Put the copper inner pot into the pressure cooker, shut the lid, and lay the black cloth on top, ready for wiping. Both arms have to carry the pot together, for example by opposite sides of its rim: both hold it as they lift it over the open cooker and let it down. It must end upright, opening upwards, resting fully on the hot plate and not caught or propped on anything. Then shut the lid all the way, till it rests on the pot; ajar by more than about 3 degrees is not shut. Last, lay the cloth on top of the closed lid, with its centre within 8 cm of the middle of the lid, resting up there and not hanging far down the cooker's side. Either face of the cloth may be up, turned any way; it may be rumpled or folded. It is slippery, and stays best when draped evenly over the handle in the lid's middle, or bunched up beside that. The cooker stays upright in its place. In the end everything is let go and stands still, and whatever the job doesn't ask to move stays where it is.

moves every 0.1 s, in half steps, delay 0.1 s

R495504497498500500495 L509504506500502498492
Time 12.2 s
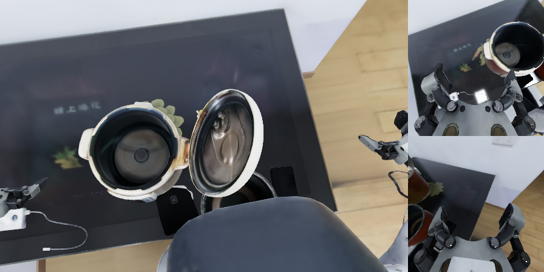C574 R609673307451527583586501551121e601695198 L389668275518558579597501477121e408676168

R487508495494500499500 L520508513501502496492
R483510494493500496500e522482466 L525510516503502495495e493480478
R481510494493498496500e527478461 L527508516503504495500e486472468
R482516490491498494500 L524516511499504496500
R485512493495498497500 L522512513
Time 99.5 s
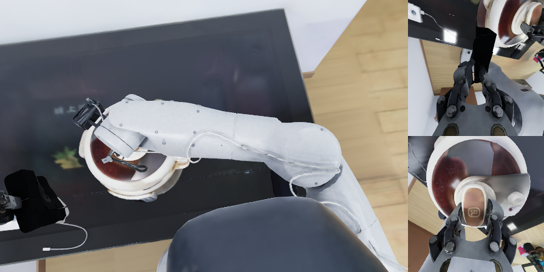C574 R446683297473595514555503583051e539617273 L401649253522597512585475547010e417565175

R500496508
R500496508
R500496508
R500496508
R500496508
R500496508
R500496508500502500539
R500496508500502500539
R503498507500500500534
R502506492498498498514
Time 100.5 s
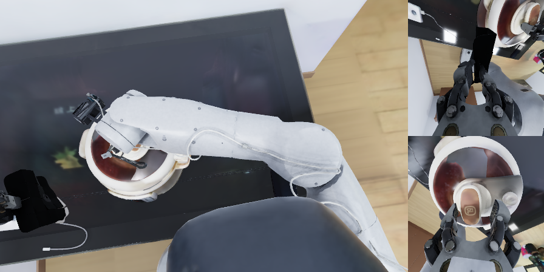C574 R446682299472595515557504582081e540617272 L401649253522597512585475547010e417565175

R502506492
R501504494
R501504496
hold
R503490497
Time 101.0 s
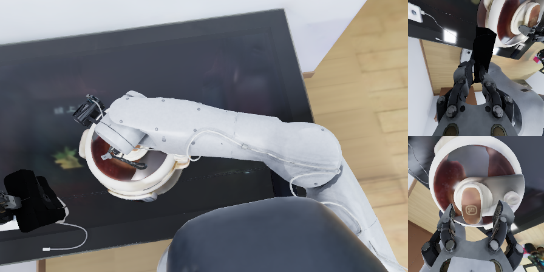C574 R446682298473595514556504583089e539616272 L401649253522597512585475547010e417565175

R507478497
R507468497
R506466499
R505468497
R511470498500498502500
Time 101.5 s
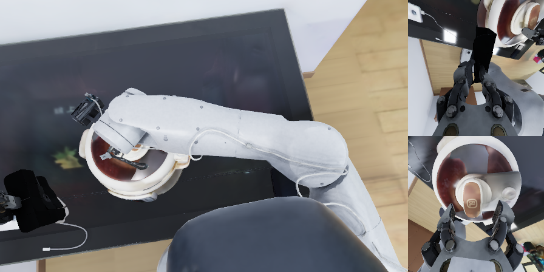C574 R448677297474595514556503583089e541614273 L401649253522597512585475547010e417565175

R517472498 Le510492510
R520472500500496500500 Le512490511
R520472500
R520472500
R521474498500498502500e525468499
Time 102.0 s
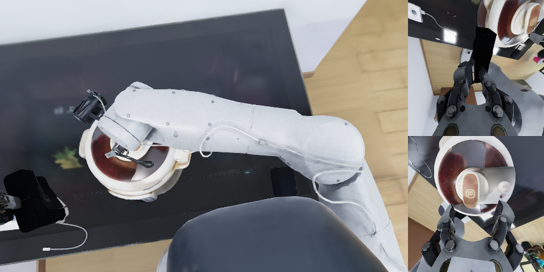C574 R452672296473595513554504584089e545610274 L401649253522597512585475547010e418564176

R519474498e523468497
R527482508504498499500 L505498505
R530490504502496500500 L510496512
R532494503 L513494515e510490519
R532492505502496500500 L515494516e512490519
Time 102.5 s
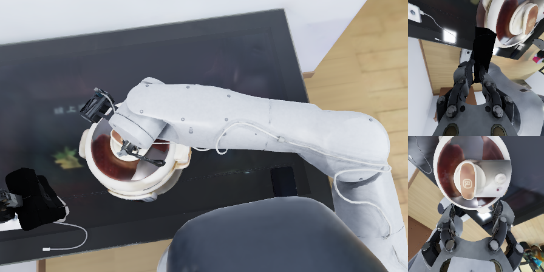C574 R458668296473595512552504585089e552605274 L402648254522597512584474547010e419564177

R530492504 L513496515500500498491
R530492504500496500500 L513496517
R530492504e531478499 L513494515
R530492504502496500500e529476496 L515494516
R531492507 L517494518
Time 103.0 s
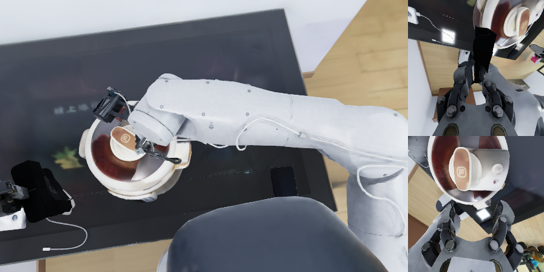C574 R465667296472595511549504587089e559603275 L405647258523596513584473547010e420562180

R532494505500496500500 L518494520
R532496505 L518492522
R532496505500498500500 L520492523
R532496503502496500500 L520492523
R532496503 L520492523
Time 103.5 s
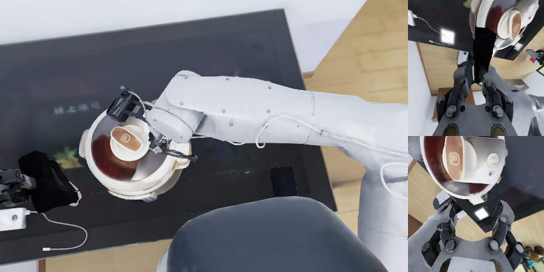C574 R472666297472595510546504589089e567601276 L410645263524596513584473547010e421562184

R532496505500496500500 L520492523500502498491
R530494504e530484494 L520494521
R532496505502498500500e530482492 L518494520e514492519
R532494505502496500500 L520494521e516490520
R534496503 L518492522
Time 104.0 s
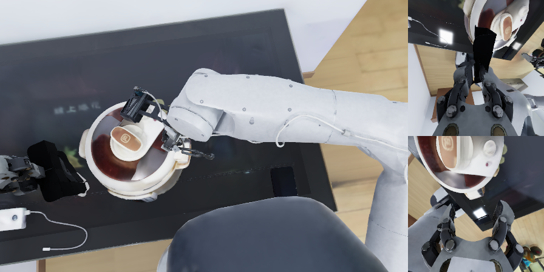C574 R480666297471595509543504590089e574599275 L414644268525596513584472547010e422561188

R532496505500498500500 L520492523
R532496503502496500500 L520492523
R532496503 L520494521500500498491
R532496503500496500500 L520494521
R532494505 L520494521
